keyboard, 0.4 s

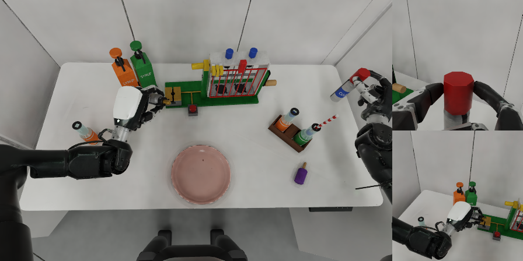R 537 515 420, -48 8 87, 88 -3 48, 33, tips 5 122 184, 7 178 178, 0 118 110, -25 125 117, -49 124 113. L -94 569 355, 61 61 51, 5 -67 74, 15, tips 3 134 186, 4 165 183, 10 119 114, 34 124 118, 58 125 113. Camera 717, 3 92 40, 100 -3 0

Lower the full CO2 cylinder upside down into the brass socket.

R> d23 f26 s2 e5 x33 L> x15
